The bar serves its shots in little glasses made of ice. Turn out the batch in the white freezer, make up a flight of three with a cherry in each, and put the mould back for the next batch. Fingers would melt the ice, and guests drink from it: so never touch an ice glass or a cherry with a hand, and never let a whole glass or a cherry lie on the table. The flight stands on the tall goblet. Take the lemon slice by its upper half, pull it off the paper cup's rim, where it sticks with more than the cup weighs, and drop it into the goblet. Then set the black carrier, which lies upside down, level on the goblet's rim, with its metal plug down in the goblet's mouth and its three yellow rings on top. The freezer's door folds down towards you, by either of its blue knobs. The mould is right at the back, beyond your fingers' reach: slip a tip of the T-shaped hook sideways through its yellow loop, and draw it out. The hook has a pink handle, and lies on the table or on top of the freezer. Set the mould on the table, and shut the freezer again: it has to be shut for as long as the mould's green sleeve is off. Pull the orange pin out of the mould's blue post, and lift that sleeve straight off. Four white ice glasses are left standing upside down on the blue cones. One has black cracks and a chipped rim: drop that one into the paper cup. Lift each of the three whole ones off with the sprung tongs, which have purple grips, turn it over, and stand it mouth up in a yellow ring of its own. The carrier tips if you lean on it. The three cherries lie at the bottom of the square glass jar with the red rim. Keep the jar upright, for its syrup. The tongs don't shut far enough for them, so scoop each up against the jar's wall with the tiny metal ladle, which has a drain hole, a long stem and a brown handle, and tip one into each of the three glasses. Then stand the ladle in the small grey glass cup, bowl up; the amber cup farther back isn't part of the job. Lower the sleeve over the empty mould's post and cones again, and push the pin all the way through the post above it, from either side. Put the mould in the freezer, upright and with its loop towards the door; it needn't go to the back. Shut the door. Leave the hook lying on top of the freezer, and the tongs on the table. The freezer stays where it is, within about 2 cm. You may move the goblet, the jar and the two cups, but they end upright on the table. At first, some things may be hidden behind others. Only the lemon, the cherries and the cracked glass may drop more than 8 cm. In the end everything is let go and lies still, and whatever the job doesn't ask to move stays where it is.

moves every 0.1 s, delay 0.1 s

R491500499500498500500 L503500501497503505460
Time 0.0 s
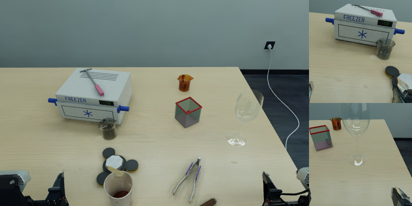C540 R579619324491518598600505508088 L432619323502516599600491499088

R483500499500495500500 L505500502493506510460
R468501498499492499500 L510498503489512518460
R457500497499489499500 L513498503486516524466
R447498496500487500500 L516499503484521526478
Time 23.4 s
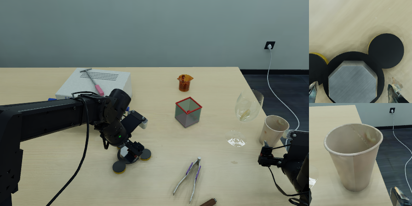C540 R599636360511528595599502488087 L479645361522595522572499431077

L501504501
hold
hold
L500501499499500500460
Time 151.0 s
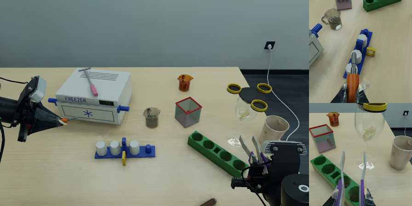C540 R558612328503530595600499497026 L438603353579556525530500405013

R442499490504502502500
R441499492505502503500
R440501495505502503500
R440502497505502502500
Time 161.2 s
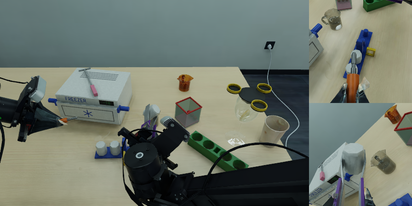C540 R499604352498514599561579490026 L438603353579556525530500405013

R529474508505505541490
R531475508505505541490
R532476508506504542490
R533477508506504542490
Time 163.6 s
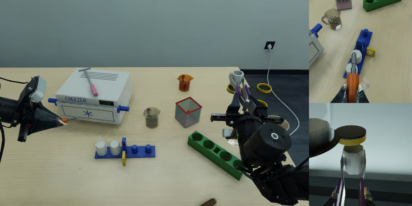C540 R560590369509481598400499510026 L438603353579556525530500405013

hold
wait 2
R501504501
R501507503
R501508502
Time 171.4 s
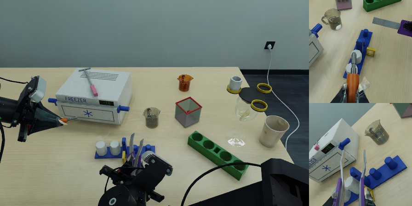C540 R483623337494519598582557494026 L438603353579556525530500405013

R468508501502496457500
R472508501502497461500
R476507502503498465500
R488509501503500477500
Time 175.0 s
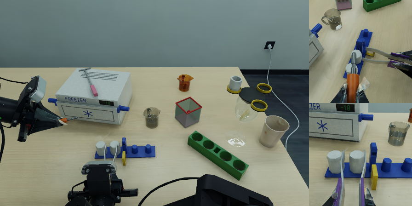C540 R468636337495519598600501505026 L438603353579556525530500405013

R501523501
R501517501501502501500
R501511501501502502500
R502509501501502502500
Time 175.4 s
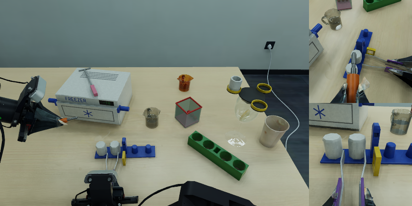C540 R468645338495520598600500505026 L438603353579556525530500405013

R502504501
hold
R502500500
R502500500
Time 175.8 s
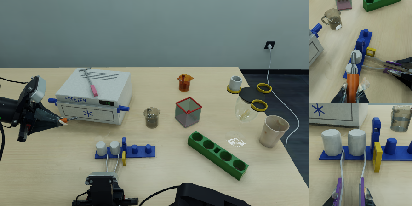C540 R468646338496519598600501504026 L438603353579556525530500405013

R502500500
R502500500
R502500500
R502500500
R501500500501501500514
hold
R501500500500500500493
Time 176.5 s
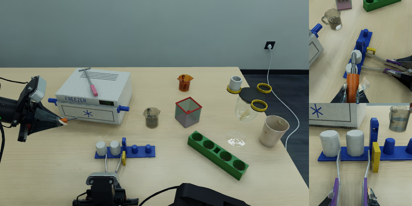C540 R468646338497518598600502503038 L438603353579556525530500405013

R500499500500500499487
R500500500500500499492
hold
hold
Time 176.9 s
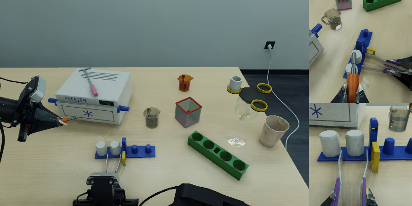C540 R468646338497518598600502503029 L438603353579556525530500405013

hold
R500500500500500499507
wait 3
R500498502
R501497505
R501496508
R500496510500499501500
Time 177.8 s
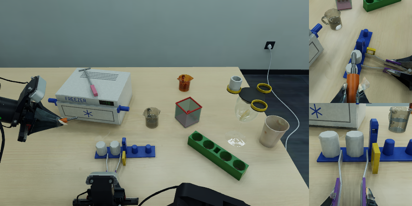C540 R469646339498518598600501502029 L438603353579556525530500405013

R498496512
R497497513
R497497512
R497499511
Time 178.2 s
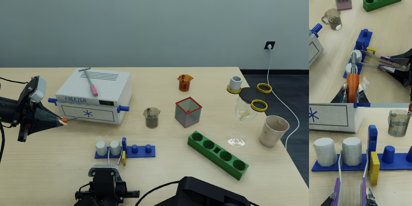C540 R469645344498518598600501502029 L438603353579556525530500405013

R497499511
R497498510
R497498506
R497499502
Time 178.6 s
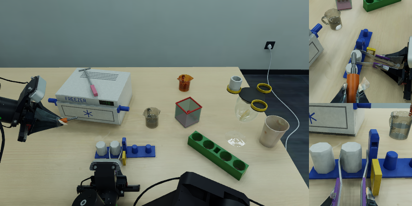C540 R469644347498518598600501502029 L438603353579556525530500405013

R497500500
R497500500
R497500500
R497499500
R497499500
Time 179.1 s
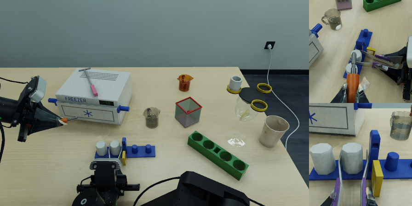C540 R468644347497518598600502503029 L438603353579556525530500405013

hold
R499500500500499500490
hold
R499500500500500500473
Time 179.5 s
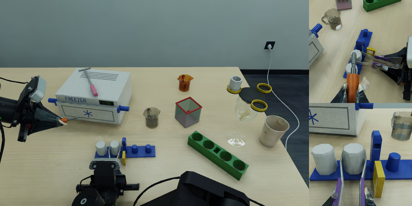C540 R468644347497518598600502503026 L438603353579556525530500405013

R500500500500500500474
R500500500500500500475
R500501500500500500475
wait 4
R500493500
R499486500
R500480500
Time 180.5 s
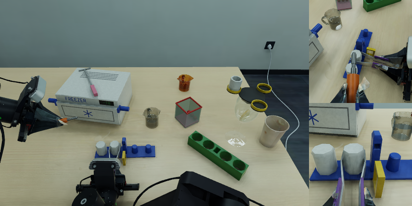C540 R468644347497518598600501503026 L438603353579556525530500405013

R500474500
R499466500
R500461499
R509457497500498495490
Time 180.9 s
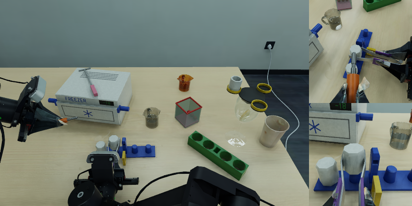C540 R468634348497519598600500503025 L438603353579556525530500405013

R518456496499497489490
R537458494499495477490
R551461493499493467490
R558461493501491462490
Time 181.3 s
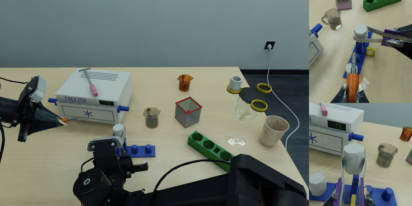C540 R480618345495520598597476510025 L438603353579556525530500405013

R558461494502491460490
R557463495503491460490
R557465496504491461490
R557467496505491461490
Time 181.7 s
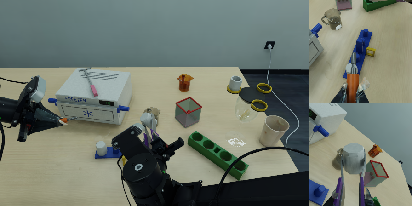C540 R504604344495519598571432517026 L438603353579556525530500405013

R557469497506491460490
R556471499508491460490
R555473500509492460490
R553475501509493460490
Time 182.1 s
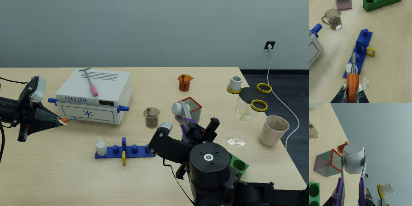C540 R527593343492513599528405514026 L438603353579556525530500405013

R553476502509494460490
R552480503509495459490
R550483504509495458490
R548486506509496458490
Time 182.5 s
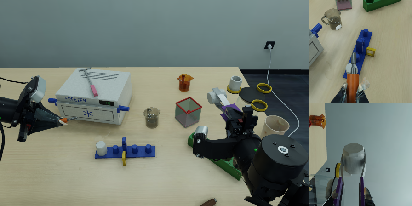C540 R550585346493504600479402502026 L438603353579556525530500405013

R547487507510496459490
R545490510510497459490
R543490512510497459490
R541491515511498459490
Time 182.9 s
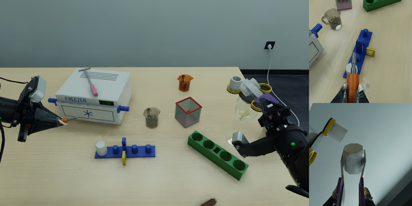C540 R571582351493496600434425492026 L438603353579556525530500405013

R540492518511498459490
R534496524511499459490
R529496529512500459490
R515496530513500462490
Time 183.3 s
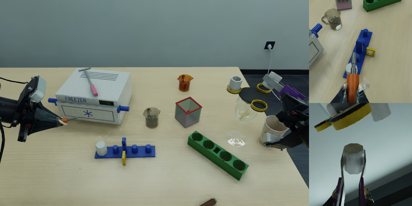C540 R586584361490491599407466487026 L438603353579556525530500405013

R505496529514501466490
R498501518511500477490
R496504507509499487490
R496505500507499493490
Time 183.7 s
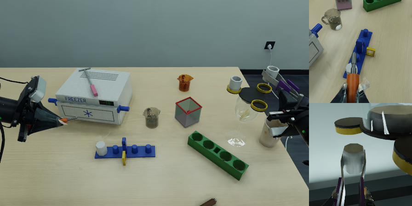C540 R587587369487483598401496486026 L438603353579556525530500405013

R496508498505498496490
R499505499502500499490
R501503500499501501490
hold
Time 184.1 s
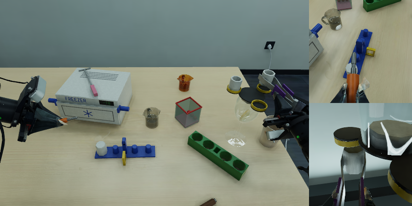C540 R587591370486482597401499485026 L438603353579556525530500405013

hold
R500497499
R500496499
R500497499
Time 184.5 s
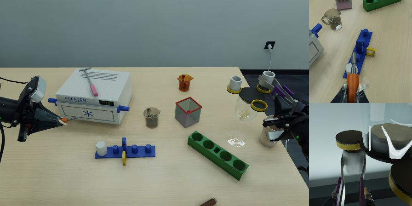C540 R587591370486483598401498486026 L438603353579556525530500405013

R500498499
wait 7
R501503501
R503506501
R503510501
R501511501
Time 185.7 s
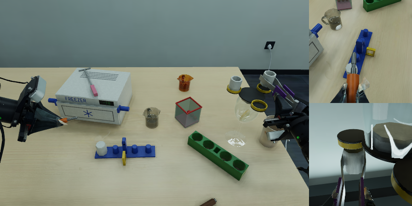C540 R588592370487482598401498487026 L438603353579556525530500405013

R499509501
R499508500
R499506500
R499504500
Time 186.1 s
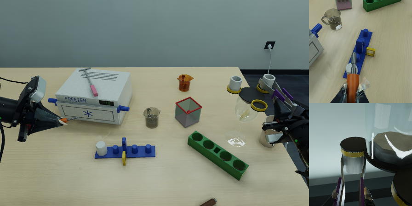C540 R588594370487482598401498487026 L438603353579556525530500405013

R499502501
R499502501
R499502501
R499502501
R499502501
R499502501
hold
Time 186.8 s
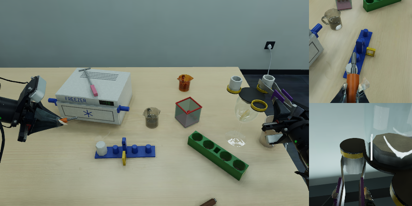C540 R588595370487482597401498486026 L438603353579556525530500405013

hold
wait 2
R500500500501500500509
hold
hold
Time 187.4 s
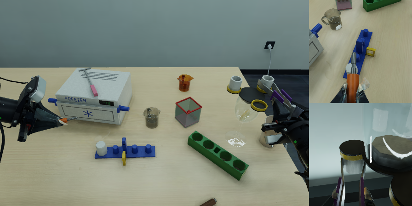C540 R588595370486482597401498486026 L438603353579556525530500405013

hold
hold
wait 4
R500501496
R501502493
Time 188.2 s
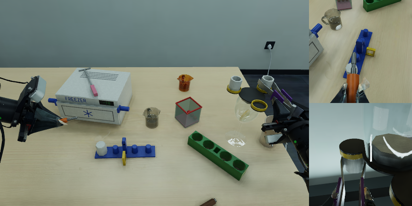C540 R588596370486482597401498486026 L438603353579556525530500405013

R501500490
R501497489
R501497488
R502498488
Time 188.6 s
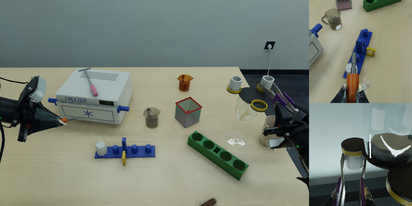C540 R588596366487482598401498486026 L438603353579556525530500405013

R501499489
R501498490
R500498494
R500499497
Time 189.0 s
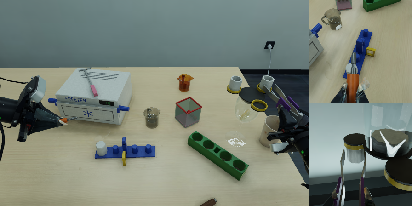C540 R589596362488481597401498487026 L438603353579556525530500405013

hold
hold
hold
hold
R497492494498498506500
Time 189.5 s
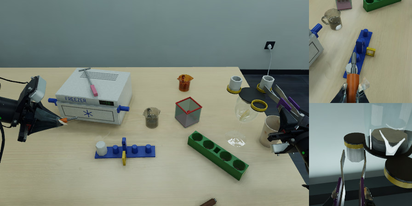C540 R589596362487482597401498487026 L438603353579556525530500405013

R495486489496497512500
R487480482493496523500
R481480477489495531500
R474482475487496537500
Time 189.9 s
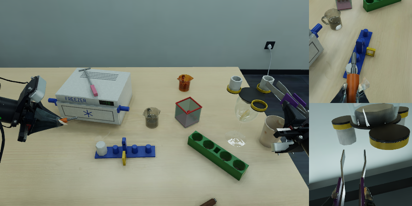C540 R584585354485482597405475481026 L438603353579556525530500405013

R469488477485497539500
R463495480484498540500
R460500481484499540500
R457506484485501539500
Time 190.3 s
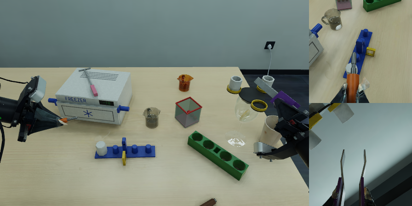C540 R569580345485492599429431484026 L438603353579556525530500405013

R455509487485503539500
R453512489486504539500
R452513491487505539500
R450516493488506539500
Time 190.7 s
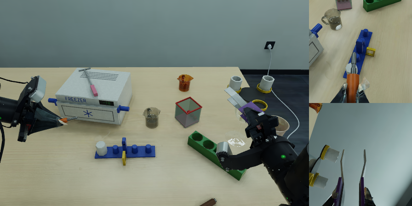C540 R548584339486505599469405500026 L438603353579556525530500405013

R449517494489507540500
R447518495490508540500
R445518496490509541500
R444521498491510541500
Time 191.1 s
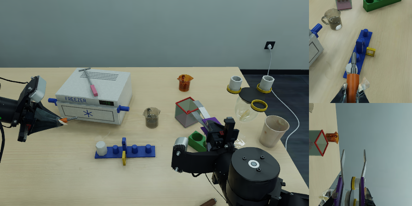C540 R526592337489515598515403517026 L438603353579556525530500405013

R443525498492511541500
R442528499493511539500
R442528499493511539500
R443529500495512538500
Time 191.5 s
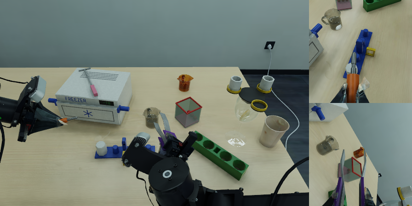C540 R502603336491522597560424523026 L438603353579556525530500405013

R443530501496512537500
R444532502498512536500
R445531502499512536500
R446529502502512536500
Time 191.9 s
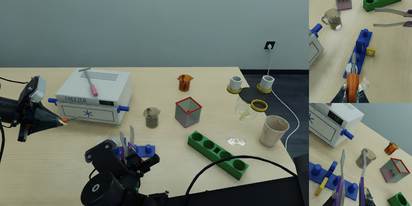C540 R478616337493524597590460516026 L438603353579556525530500405013

R447528502503512535500
R458523502504511530500
R469519502505509524500
R486515501504507515500
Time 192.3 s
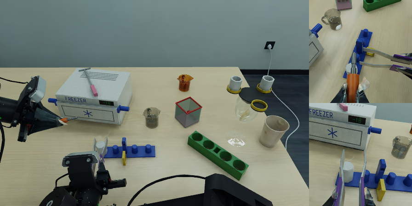C540 R459627337496519598600498505026 L438603353579556525530500405013

R497513500503505508500
R500507500501502501500
R499504500499499498500
R500501500499499497500
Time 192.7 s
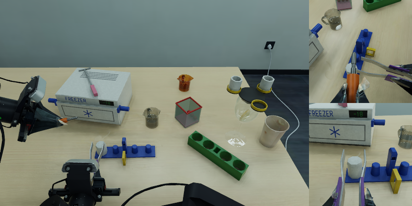C540 R457631337496518598600504503026 L438603353579556525530500405013

hold
hold
hold
R501507500
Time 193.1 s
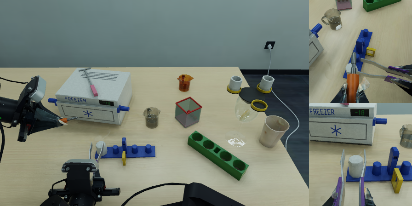C540 R457632337496518598600503504026 L438603353579556525530500405013

R500513500
R500523500
R500530500
R500526500
